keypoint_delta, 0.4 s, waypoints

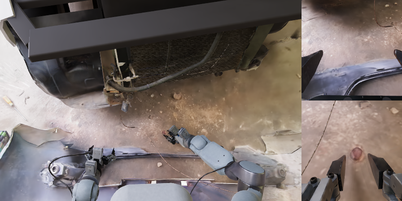R 98 1445 540, -51 72 48, 65 -5 76, 36. L -231 1242 392, 8 58 81, 99 3 -11, 101. Camera 1472, 0 88 47, 100 0 0

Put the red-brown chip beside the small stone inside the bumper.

R489521513498500496504499503
